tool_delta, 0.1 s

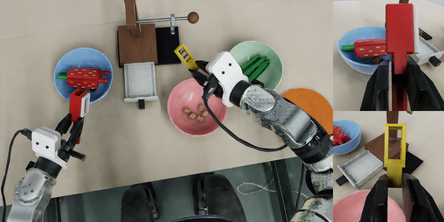R 61 696 220, -69 45 57, 65 4 76, 15. L -187 723 125, 38 23 89, 92 -11 -37, 15. Camera 816, 0 98 19, 100 0 0

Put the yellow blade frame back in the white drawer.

R488467526482477525485 L509487504516514488485
